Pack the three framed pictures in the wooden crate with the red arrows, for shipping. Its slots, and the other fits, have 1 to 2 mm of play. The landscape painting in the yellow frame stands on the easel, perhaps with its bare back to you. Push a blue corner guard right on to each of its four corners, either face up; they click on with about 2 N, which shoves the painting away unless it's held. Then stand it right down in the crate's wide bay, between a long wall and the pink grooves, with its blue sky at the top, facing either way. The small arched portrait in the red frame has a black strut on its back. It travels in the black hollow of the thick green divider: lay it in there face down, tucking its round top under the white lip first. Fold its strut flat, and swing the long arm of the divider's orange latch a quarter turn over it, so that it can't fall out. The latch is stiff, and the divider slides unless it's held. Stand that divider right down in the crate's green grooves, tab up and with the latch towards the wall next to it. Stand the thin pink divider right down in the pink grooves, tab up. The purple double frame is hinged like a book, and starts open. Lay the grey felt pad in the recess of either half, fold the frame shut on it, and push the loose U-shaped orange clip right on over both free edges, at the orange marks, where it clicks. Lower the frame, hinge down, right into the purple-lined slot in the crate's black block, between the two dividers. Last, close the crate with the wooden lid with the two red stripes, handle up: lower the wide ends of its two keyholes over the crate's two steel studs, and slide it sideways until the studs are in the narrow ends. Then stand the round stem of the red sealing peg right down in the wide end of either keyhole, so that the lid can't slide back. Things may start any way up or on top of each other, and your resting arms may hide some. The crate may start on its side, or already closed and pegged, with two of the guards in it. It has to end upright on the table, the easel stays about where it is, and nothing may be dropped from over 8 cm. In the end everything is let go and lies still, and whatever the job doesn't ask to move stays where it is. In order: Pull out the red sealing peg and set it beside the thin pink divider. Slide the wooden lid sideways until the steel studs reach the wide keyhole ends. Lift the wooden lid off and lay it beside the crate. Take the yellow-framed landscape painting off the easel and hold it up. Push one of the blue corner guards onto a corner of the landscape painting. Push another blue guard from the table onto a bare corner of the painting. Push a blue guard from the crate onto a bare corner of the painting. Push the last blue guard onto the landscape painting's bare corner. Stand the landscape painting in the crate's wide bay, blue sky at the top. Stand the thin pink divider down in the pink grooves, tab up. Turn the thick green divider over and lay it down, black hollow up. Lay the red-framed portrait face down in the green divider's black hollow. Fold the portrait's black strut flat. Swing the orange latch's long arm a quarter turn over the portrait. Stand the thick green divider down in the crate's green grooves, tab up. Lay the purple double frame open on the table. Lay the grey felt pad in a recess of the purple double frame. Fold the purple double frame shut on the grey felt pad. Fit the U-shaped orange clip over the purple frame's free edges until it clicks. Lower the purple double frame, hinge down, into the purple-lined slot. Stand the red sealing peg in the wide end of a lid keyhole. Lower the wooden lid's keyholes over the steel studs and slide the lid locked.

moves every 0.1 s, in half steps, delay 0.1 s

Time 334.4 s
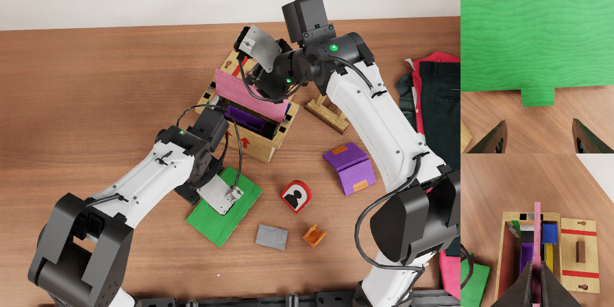C570 R513671351443577530544498590007 L487714308503600506439506421056

R503518501
R503522501495502498495
R503526501494502496495
R501528502492502497495
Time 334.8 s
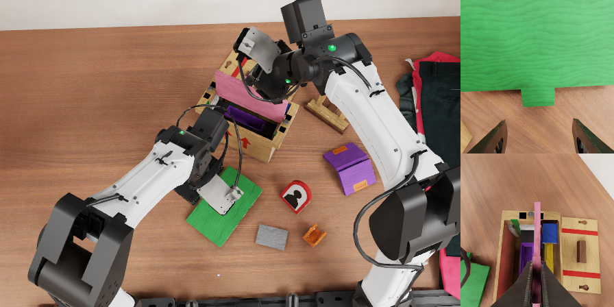C570 R513672351444577529544498590007 L487714308503600506439506421056

R502522499494502496495
R502514499
R503504497
R503502497
